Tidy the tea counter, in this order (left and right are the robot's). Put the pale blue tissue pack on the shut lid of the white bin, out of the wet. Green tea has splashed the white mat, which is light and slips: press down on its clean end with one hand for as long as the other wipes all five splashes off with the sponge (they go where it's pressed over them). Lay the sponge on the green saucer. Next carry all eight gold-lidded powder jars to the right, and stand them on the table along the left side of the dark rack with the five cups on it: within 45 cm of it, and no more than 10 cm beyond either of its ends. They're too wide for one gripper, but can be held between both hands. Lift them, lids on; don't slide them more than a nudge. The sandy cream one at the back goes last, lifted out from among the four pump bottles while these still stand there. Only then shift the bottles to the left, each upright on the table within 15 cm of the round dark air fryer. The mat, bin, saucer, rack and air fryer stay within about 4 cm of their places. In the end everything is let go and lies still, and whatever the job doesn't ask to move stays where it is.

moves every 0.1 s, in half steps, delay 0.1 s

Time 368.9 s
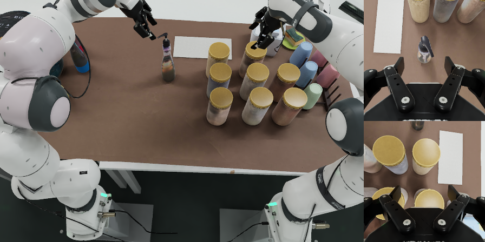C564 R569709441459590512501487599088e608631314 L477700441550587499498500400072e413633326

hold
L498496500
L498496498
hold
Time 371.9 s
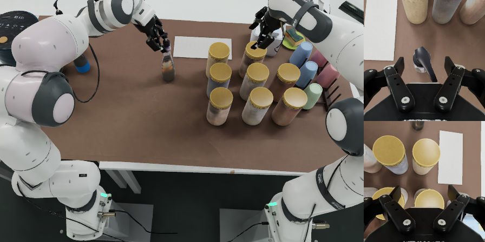C564 R569709441459590512501487599088e608631314 L486716439550586497497498400072e414635330

L511510507
L511510507
L508510505502500500460
L504508504502500500460
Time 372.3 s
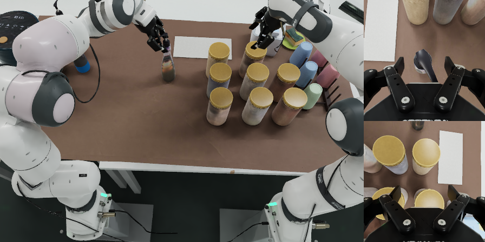C564 R569709441459590512501487599088e608631314 L488717440550586498498499400071e414635331

L498504504502500500460
L496500502500500500460
L494498500500500500462
L496498500500500502465
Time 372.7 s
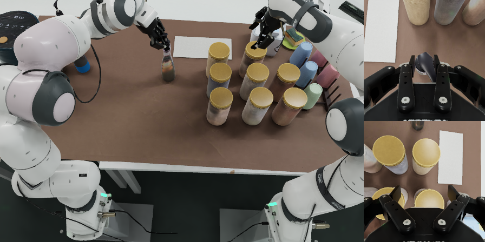C564 R569709441459590512501487599088e608631314 L488718440551586499498500400035e414635331

L496498500500500502466
L496498500500500502466
hold
hold
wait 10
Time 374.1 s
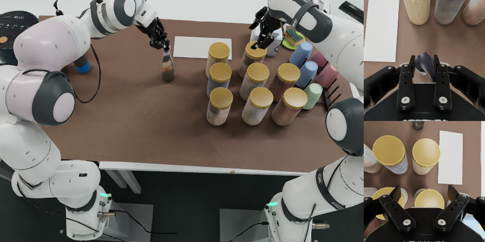C564 R569709441459590512501487599088e608631314 L488718440550586499498500400034e414635331

hold
hold
L500478498
L500456498
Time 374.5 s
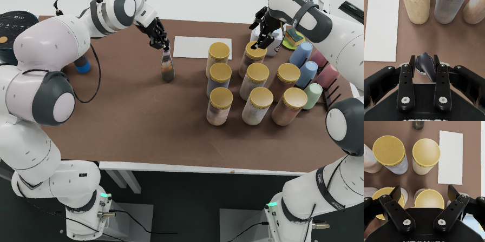C564 R569709441459590512501487599088e608631314 L488718440550587499497500400034e414635331

L485440509500488498490
L473424520500476498490
L450432526502462498490
L432444527500454498490
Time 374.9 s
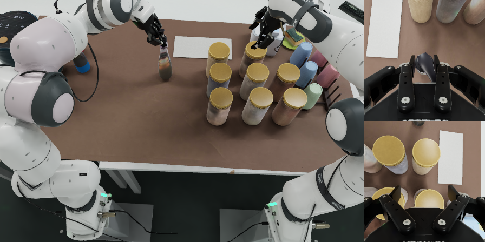C564 R569709441459590512501487599088e608631314 L484713442549587501503500400034e414635330

L445462518502462496490
L436474509502462496490
L432482503504460496490
L432482499504460496490
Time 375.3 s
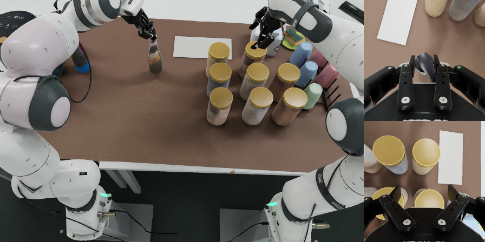C564 R569709441459590512501487599088e608631314 L473709446547588509520499402034e413633325

L425478492504460494490
L421476486504460494490
L419476484505458492490
L443476484505466492490
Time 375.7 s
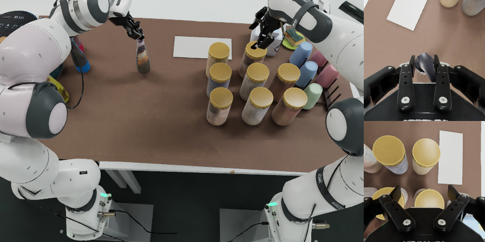C564 R569709441459590512501487599088e608631314 L460709446543589516537499407034e412632319

L443478482505468490490
L438478481505466490490
L426478481505464490490
L441478484507470491490
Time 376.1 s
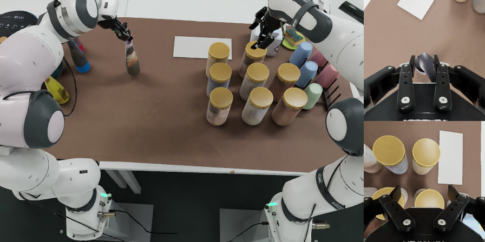C564 R569709441459590512501487599088e608631314 L448709444540589522549499413034e412630312

L438478481507470491490
L438478481507468489490
L428478477507466489490
L443478482507470491490
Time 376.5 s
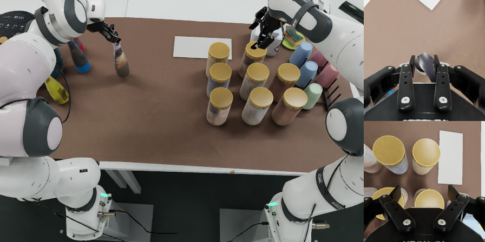C564 R569709441459590512501487599088e608631314 L436709442537589527560500420034e412630306

L441476482507470491490
L437476483507468491490
L426478481507466491490
L441480484509472491490
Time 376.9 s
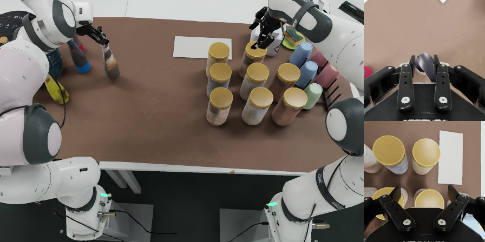C564 R569709441459590512501487599088e608631314 L425709439533589532570500428034e413630301

L437480485510472493490
L433480485510468493490
L423480484508466493490
L439480487508472493490
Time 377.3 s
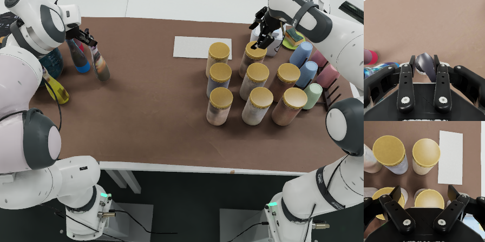C564 R569709441459590512501487599088e608631314 L413709437529589536578500437034e413630298

L435482487508470495490
L429484489508468497490
L417486490508464497490
L433486491508470497490
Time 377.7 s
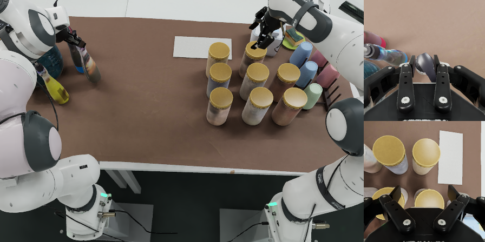C564 R569709441459590512501487599088e608631314 L402709435525588540586499448034e413630295

L429488493508470499490
L426492498508466499490
L420494500508464499490
L432506501508470499490
